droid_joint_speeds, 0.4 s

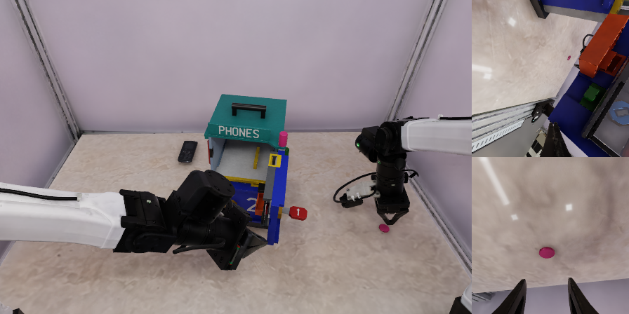R joints 12 105 73 -63 14 -67, 308 -377 63, -5 -25 -97, 98 -18 0, 45. L joints -68 93 61 -5 2 -108, 164 -38 165, 25 -76 -60, 50 -43 75, 0. Camera -174 19 664, 76 -2 -65, -2 -100 0

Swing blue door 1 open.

[0.00, 0.00, 0.00, 0.00, 0.00, 0.00, 0.52, -0.07, 0.11, 0.13, -0.03, -0.11, -0.07, 1.00]
